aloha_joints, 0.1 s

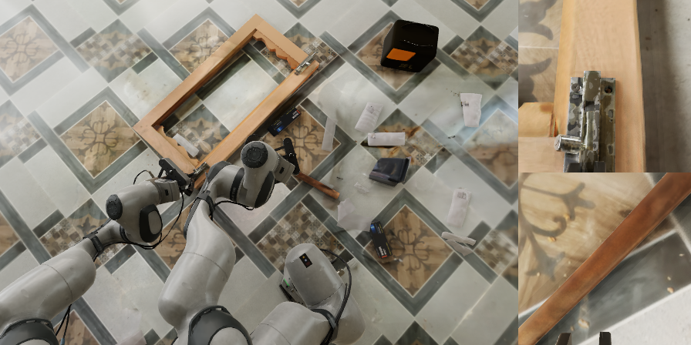R joints 89 52 -87 -155 63 137 56, 375 -368 95, -1 -24 -97, -94 33 -8, 20. L joints 30 47 -50 -128 22 174 49, 532 -83 53, 12 -55 -83, -98 -22 0, 12. Camera 219 -195 1075, 17 -11 -98, -56 -83 0
[0.522, 0.822, -0.878, -2.237, 0.391, 3.045, 0.862, 0.13, 1.551, 0.906, -1.518, -2.697, 1.108, 2.385, 0.984, 0.22]

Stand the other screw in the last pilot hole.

[0.522, 0.822, -0.878, -2.237, 0.391, 3.045, 0.862, 0.00, 1.432, 1.012, -1.461, -2.700, 1.011, 2.369, 1.117, 0.23]
